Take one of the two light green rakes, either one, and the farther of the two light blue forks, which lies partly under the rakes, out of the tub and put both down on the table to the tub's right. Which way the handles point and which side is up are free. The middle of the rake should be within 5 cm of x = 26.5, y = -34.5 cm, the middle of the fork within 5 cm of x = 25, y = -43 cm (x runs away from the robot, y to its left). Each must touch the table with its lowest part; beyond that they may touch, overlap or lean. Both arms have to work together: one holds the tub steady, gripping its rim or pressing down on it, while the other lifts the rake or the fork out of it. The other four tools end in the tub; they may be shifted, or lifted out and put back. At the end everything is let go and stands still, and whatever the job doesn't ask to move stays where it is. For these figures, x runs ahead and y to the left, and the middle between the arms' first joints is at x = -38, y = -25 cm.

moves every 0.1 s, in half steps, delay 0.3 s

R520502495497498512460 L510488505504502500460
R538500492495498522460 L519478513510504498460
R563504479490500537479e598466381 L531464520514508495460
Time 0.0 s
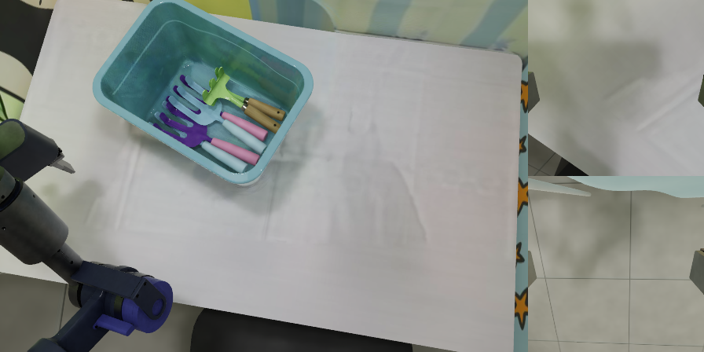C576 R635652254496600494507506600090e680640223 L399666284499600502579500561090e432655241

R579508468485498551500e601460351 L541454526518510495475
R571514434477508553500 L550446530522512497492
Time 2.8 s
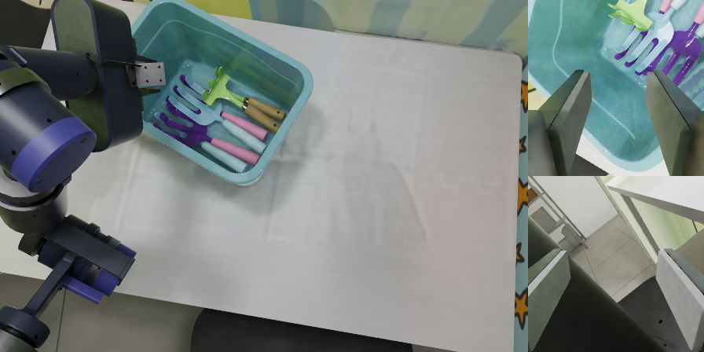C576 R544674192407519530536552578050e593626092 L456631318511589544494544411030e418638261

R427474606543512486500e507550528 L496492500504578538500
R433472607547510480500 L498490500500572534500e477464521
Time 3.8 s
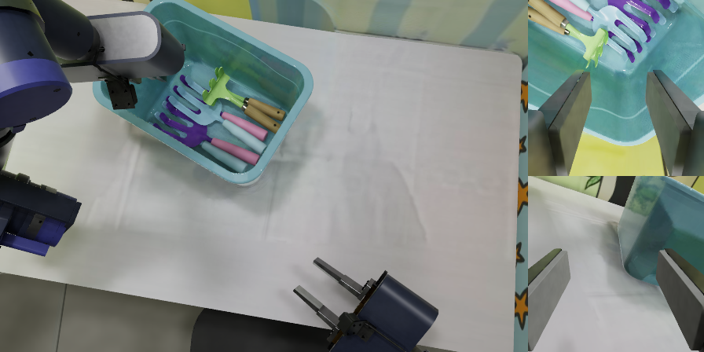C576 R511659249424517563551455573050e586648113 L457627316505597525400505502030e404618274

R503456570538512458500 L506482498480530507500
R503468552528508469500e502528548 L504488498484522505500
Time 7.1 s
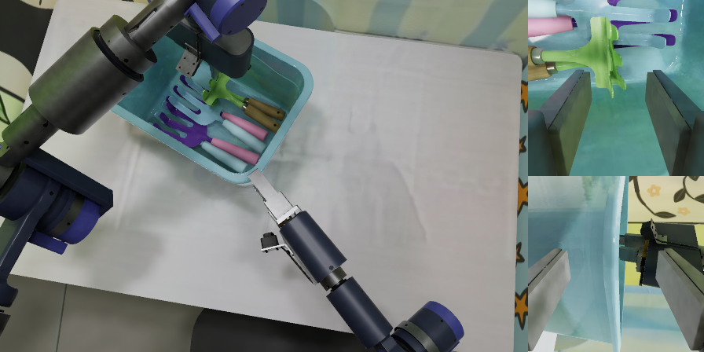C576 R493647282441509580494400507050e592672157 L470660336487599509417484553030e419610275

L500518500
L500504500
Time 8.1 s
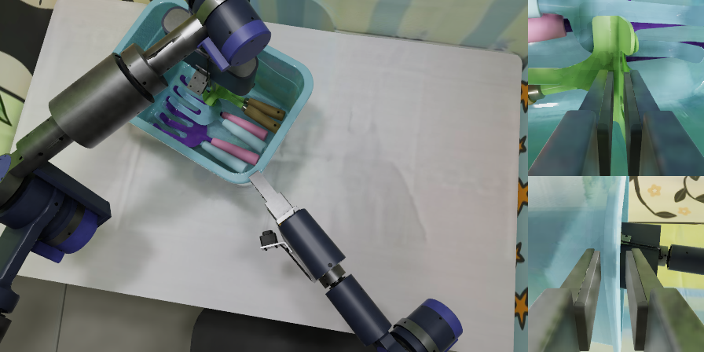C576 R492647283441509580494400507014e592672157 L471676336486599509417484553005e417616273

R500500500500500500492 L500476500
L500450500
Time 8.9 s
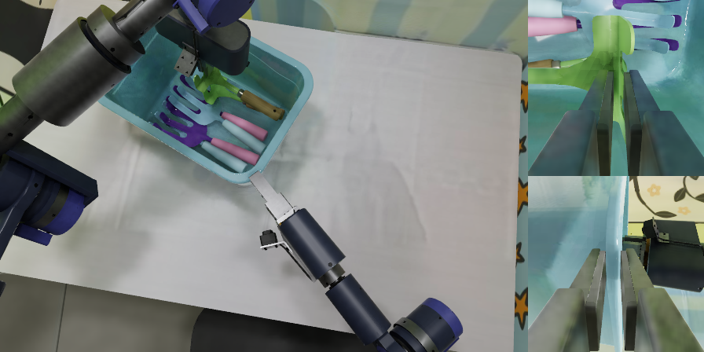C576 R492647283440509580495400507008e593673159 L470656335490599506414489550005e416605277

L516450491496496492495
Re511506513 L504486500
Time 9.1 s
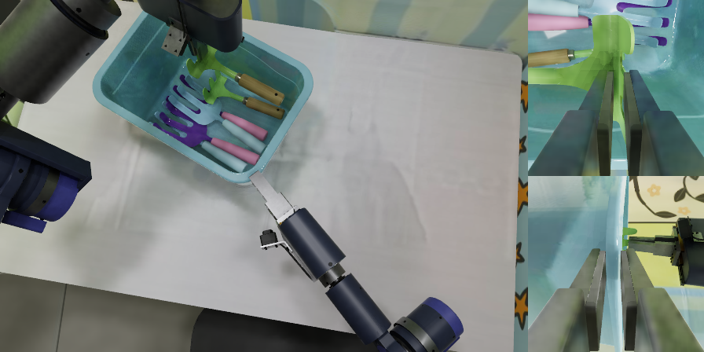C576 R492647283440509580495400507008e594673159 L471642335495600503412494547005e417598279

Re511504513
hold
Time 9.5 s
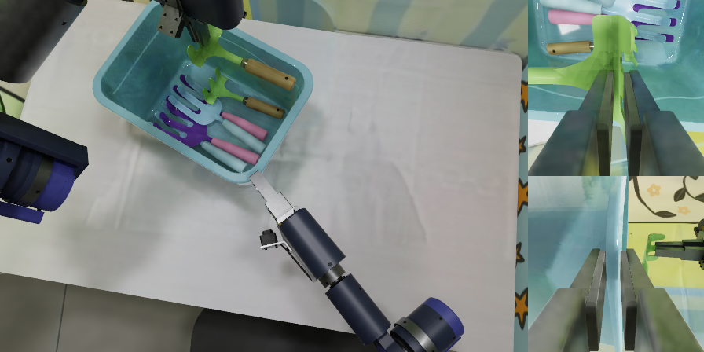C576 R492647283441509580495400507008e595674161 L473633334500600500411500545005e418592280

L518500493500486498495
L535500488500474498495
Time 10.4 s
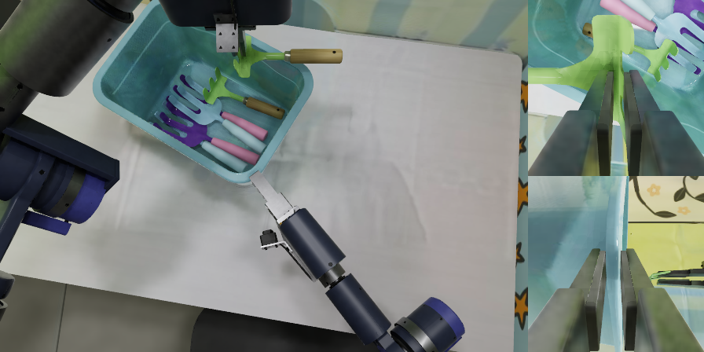C576 R492647283441509580495400507008e595674161 L490633328503600500400503498005e429593278

L571498476500446494495
L571502476500446494495
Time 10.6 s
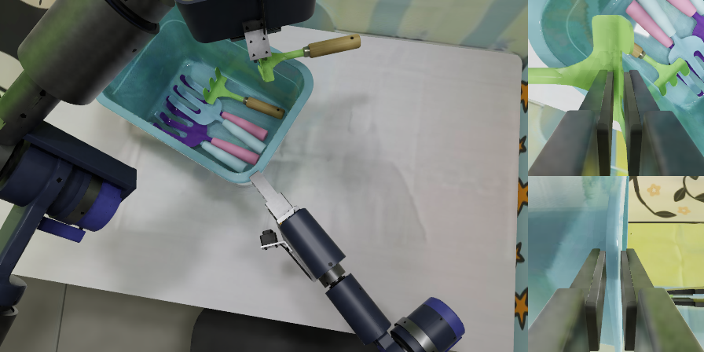C576 R492647283441509580495400507008e595674161 L497633326504600501403504476005e434593276

L571506476500446496495
L571514476500446496495
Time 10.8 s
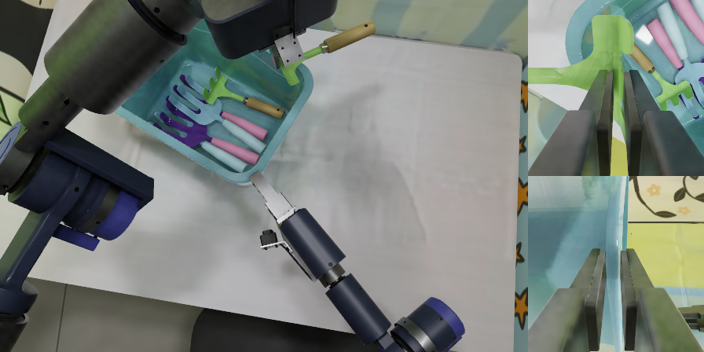C576 R492647283441509580495400507008e595674161 L505632323506600502411506456005e439592274

L569520477500446496495
L569536477500446496495
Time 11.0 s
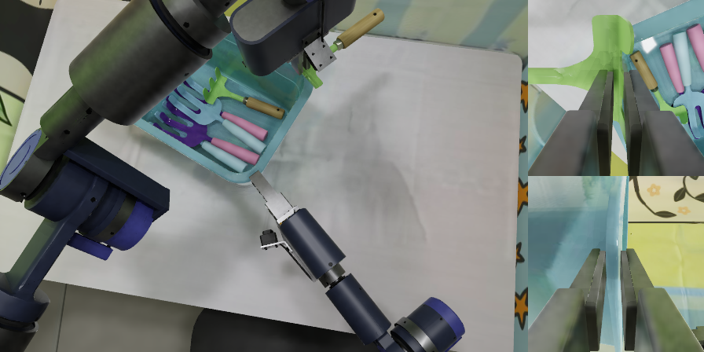C576 R492647283441509580495400507008e595674161 L512633321507600504423508437005e444592272

L569550477500446496495
L559580479498452496495
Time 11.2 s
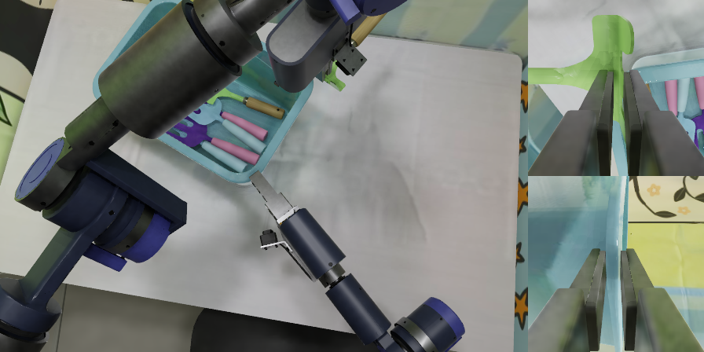C576 R492647283441509580495400507008e595674161 L518634319507600505434509425005e448592270

L551604483500458496495
L535616486500468498495
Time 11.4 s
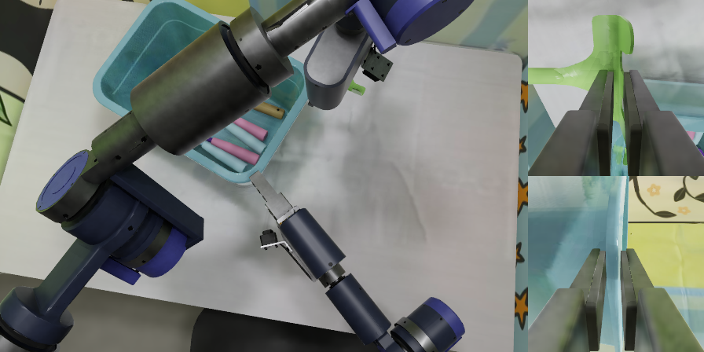C576 R492647283441509580495400507008e595674161 L526637317508599507453510412005e454593267

L525620489498478498495
L520618491498482498495
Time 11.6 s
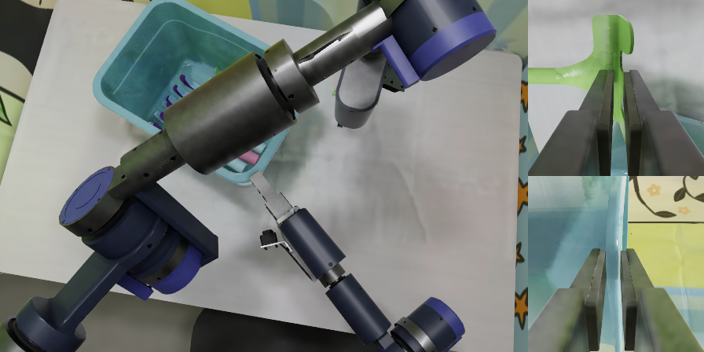C576 R492647283441509580495400507008e595674161 L533645315508599508471510405005e458597264

L516612491500484500495e507534480
L508580496500490500495e502518490
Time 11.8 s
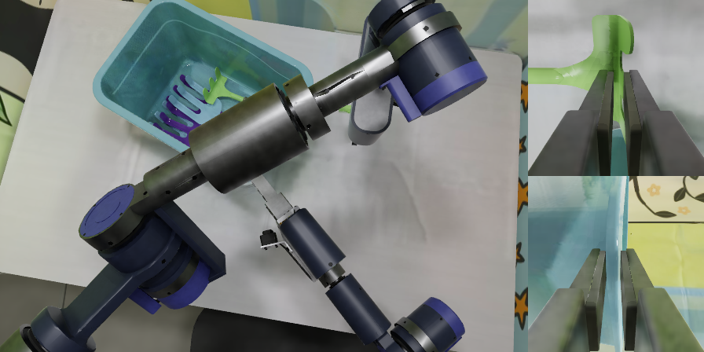C576 R492647283441509580495400507008e595674161 L537657313508599509484511402005e460603260

L500550500
L500528500
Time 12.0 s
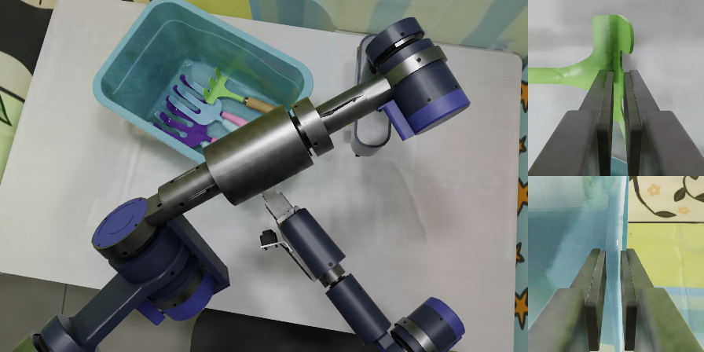C576 R492647283441509580495400507008e595674161 L539673312508599509493510401005e462609257

L500518498
L500508500
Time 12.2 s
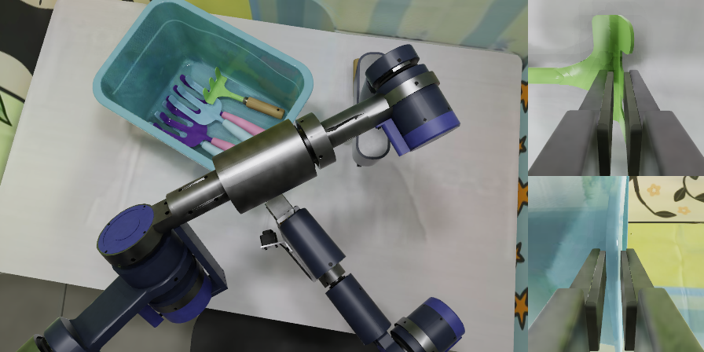C576 R492647283441509580495400507008e595674161 L540681312508599509495510401005e462611256

hold
hold
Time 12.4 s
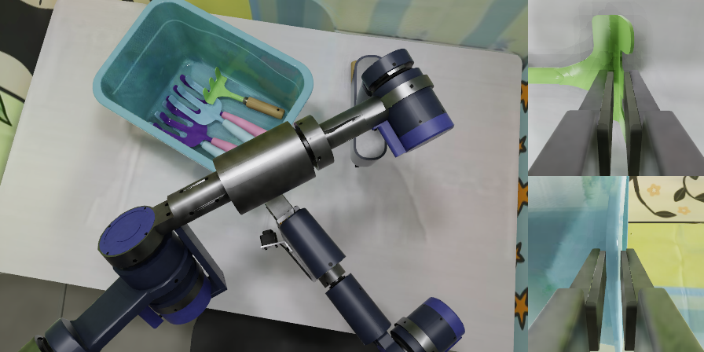C576 R492647283441509580495400507008e595674161 L540683312508599509496510401005e462612256

hold
L500500500500500500520
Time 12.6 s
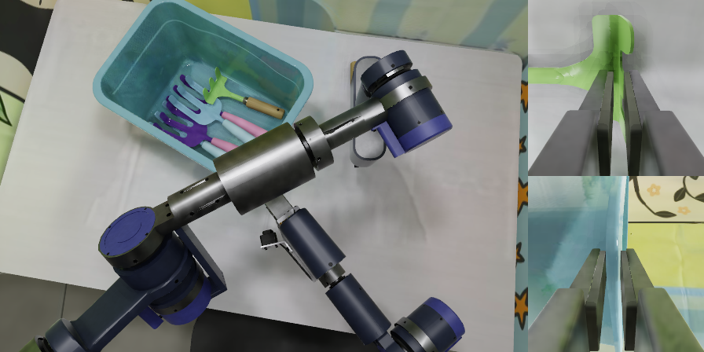C576 R492647283441509580495400507008e595674161 L540684312508599509496510401005e462612256

L500498500500500500520
L500482498500500500508
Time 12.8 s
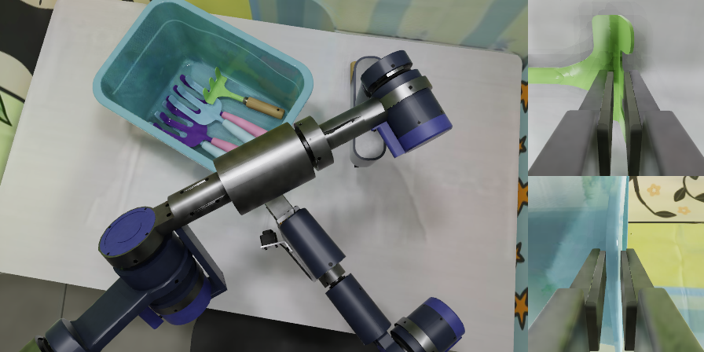C576 R492647283441509580495400507008e595674161 L540684312508599509496510401005e462612256

L498470496
L492428498500502502500
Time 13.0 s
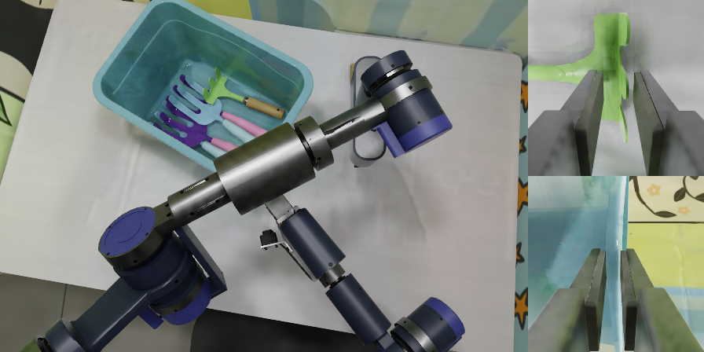C576 R492647283441509580495400507008e595674161 L540684312508599509496510401021e462612256

L486392501500504502500e480450535
L484376503502508502500e478438537
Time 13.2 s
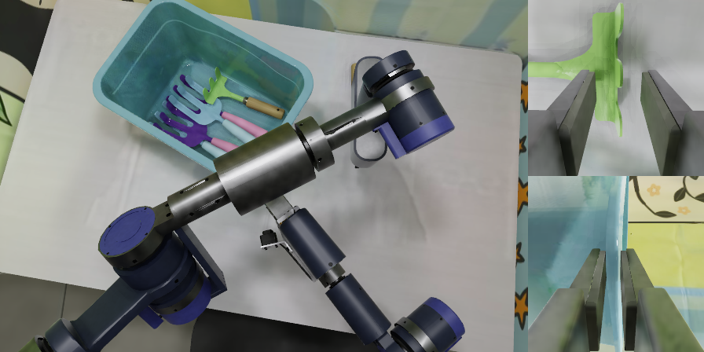C576 R492647283441509580495400507008e595674161 L540682311508599509495510401025e462611256

L476374505502508504500
L452382510502514506500
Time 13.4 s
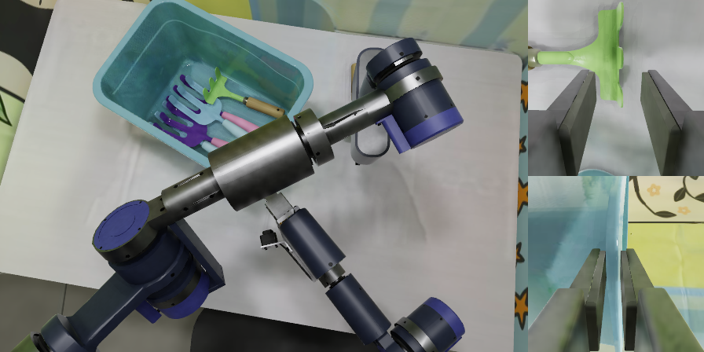C576 R492647283441509580495400507008e595674161 L539673311507599509494510401025e460608258

L430394509500520506500
L401428515500522508500
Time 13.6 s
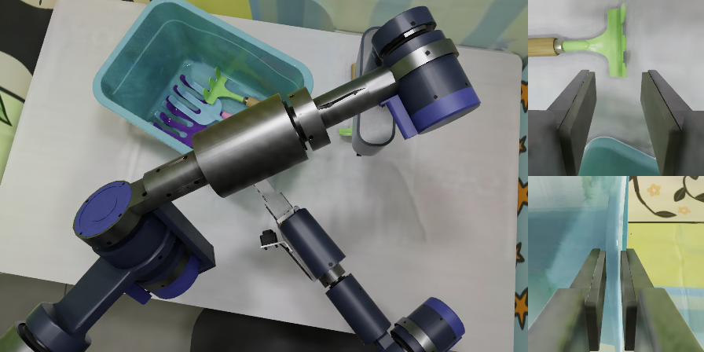C576 R492647283441509580495400507008e595674161 L537660311506599510491510401025e458602262

L383458516503526512500
L375482516503528512500
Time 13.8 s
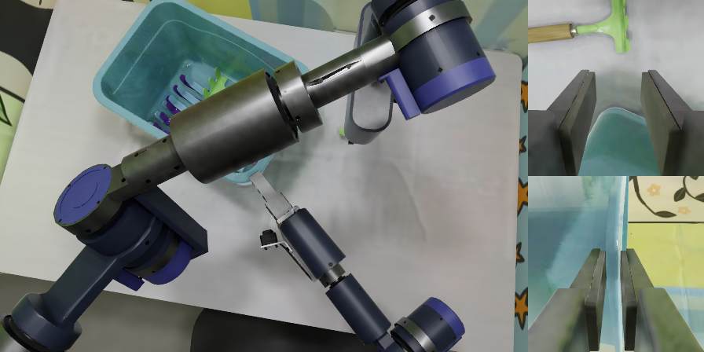C576 R492647283441509580495400507008e595674161 L531647312504599510484510402025e455597266

L371496516501528512500
L371510516501526512500
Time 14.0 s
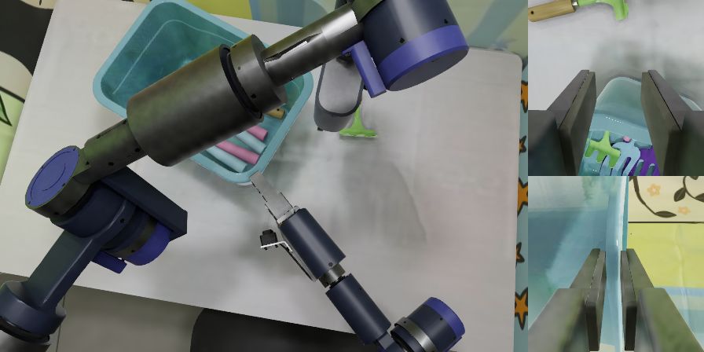C576 R492647283441509580495400507008e595674161 L523641313503599510477510403025e449595269

L375522516500526510500
L391552513500522510500
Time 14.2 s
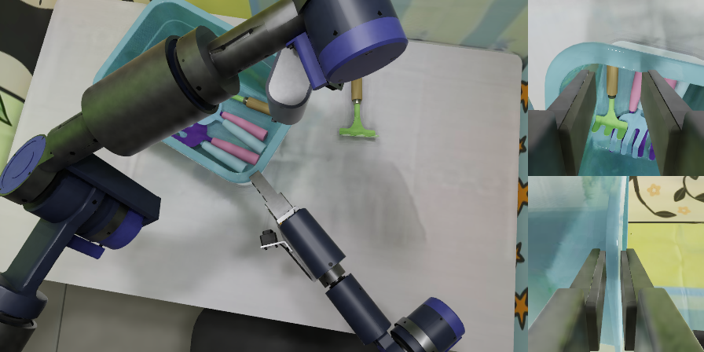C576 R492647283441509580495400507008e595674161 L506639315498599511463509408025e437599274

L408580511500518508500
L440602507500512506500e449578479
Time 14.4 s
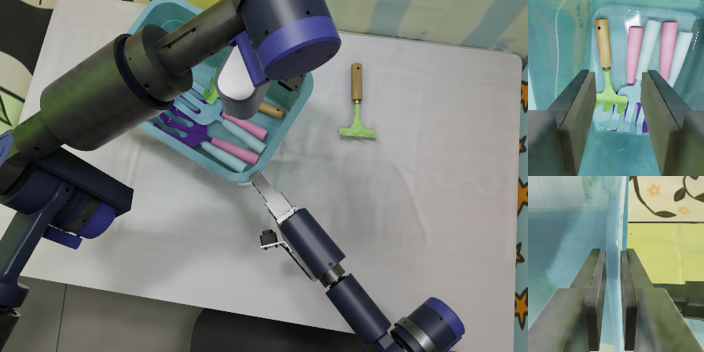C576 R492647283441509580495400507008e595674161 L493640317495599511453508412025e427602276

L466614504e471580471
L488610497
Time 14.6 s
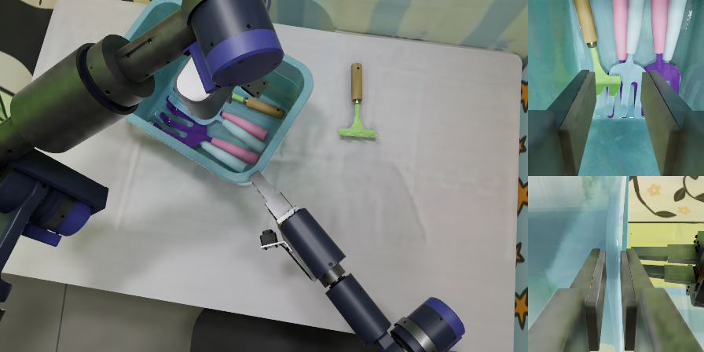C576 R492647283441509580495400507008e595674161 L482647318493599512445506417025e418608276

L496598498
L498574498
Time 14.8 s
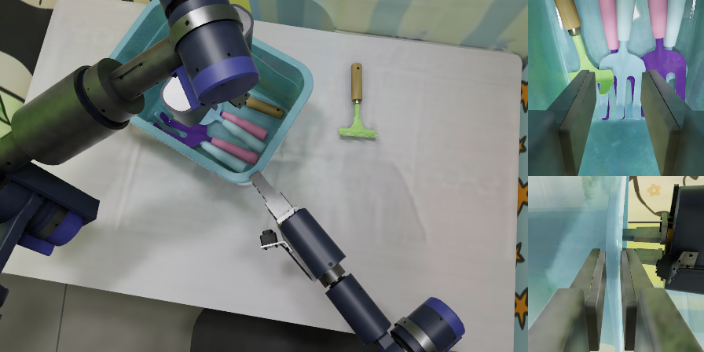C576 R492647283441509580495400507008e595674161 L476655319491599513443505418025e413614275

L498554498
L498526500
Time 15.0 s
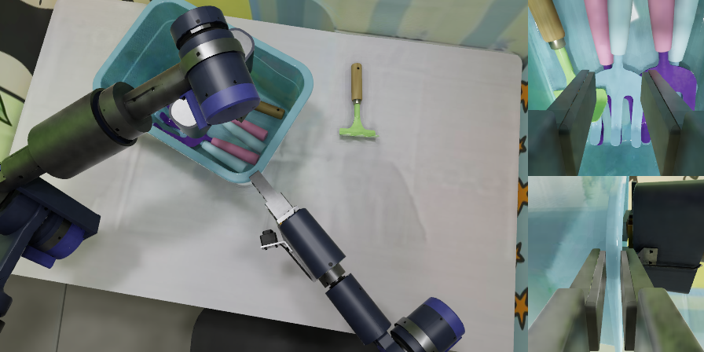C576 R492647283441509580495400507008e595674161 L476669318492599512442505419025e411622271

L498506500
hold
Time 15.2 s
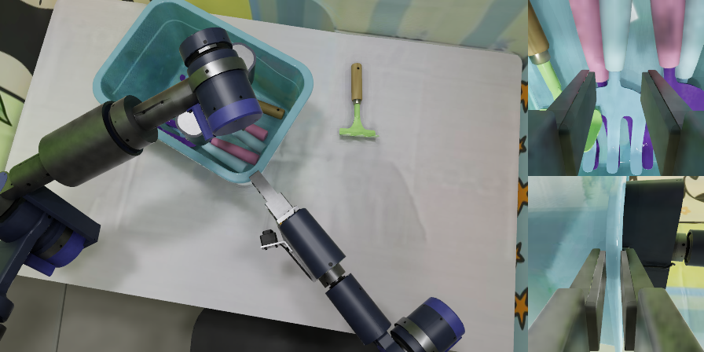C576 R492647283441509580495400507008e595674161 L476677318491599512442505419025e410625269

hold
L500514504502500498500
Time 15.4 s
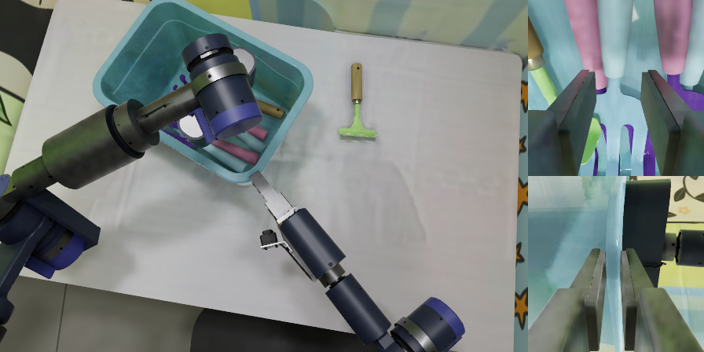C576 R492647283441509580495400507008e595674161 L476678318491599512442505419025e410626269

L502528508504498498500
L498530506
L498526502
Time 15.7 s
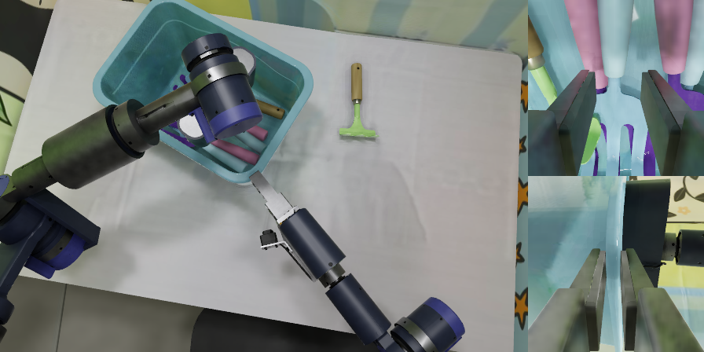C576 R492647283441509580495400507008e595674161 L476679319492599512442505419025e409627269

L498520502
L498514502
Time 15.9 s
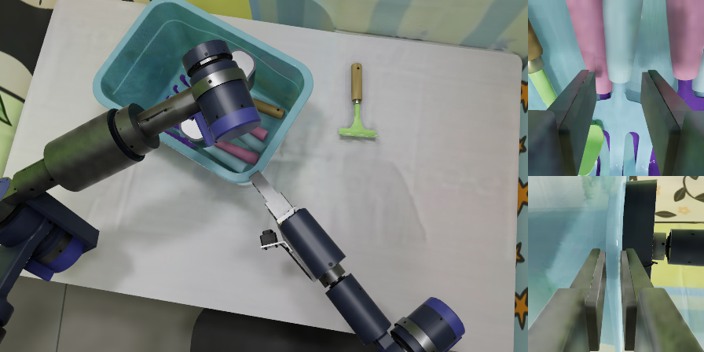C576 R492647283441509580495400507008e595674161 L476682319492599514442507418025e409628268

L500508500
L500506500
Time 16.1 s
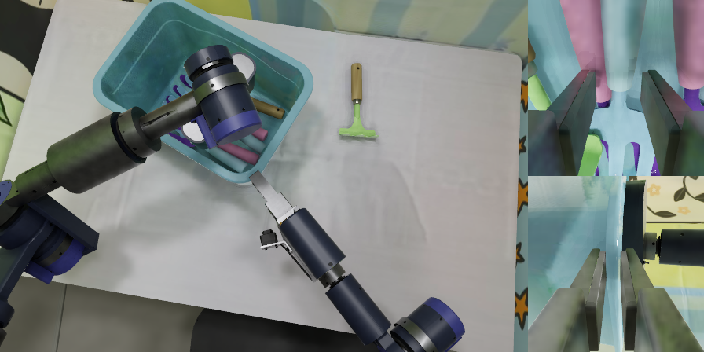C576 R492647283441509580495400507008e595674161 L476685320492599514443507418025e409629268

hold
hold
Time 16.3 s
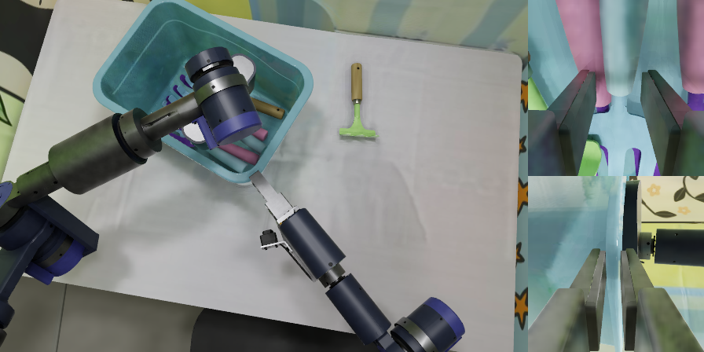C576 R492647283441509580495400507008e595674161 L476686320492599514443507418025e408629267

hold
hold
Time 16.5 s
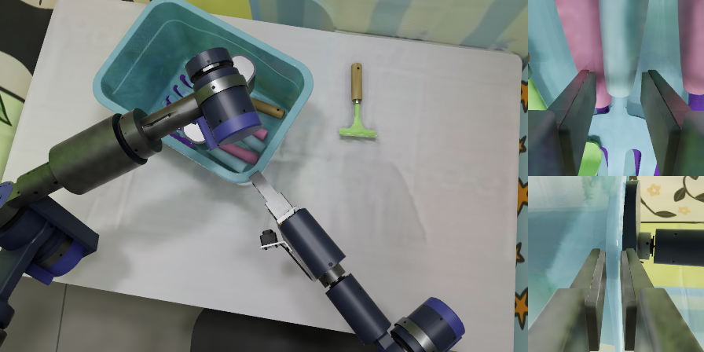C576 R492647283441509580495400507008e595674161 L476686320492599514443507418025e408629267

L500500500500500500475
L500500500500500500475
L498502498500500500485
L498502500500500500485
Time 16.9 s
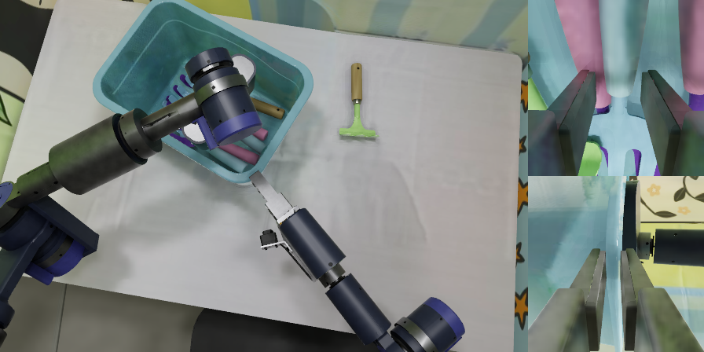C576 R492647283441509580495400507008e595674161 L476686320492599514443507418025e408629267

L500500500500500500485
L500488500
